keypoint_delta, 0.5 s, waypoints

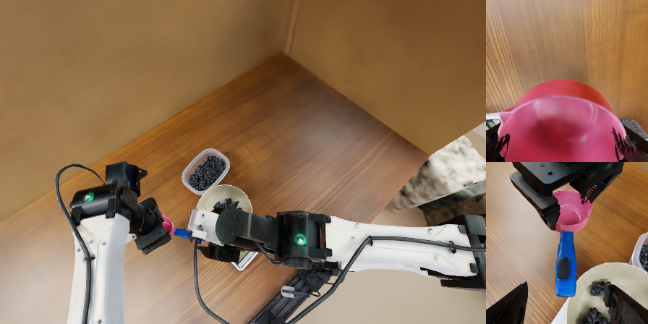R -88 545 74, -75 65 12, 15 -1 99, 55. L -217 615 96, 7 100 -2, -51 5 86, 72. Camera 766, 0 90 43, 100 0 0

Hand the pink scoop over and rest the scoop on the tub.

R474550501505506497508506506 L500500500521498465480502535
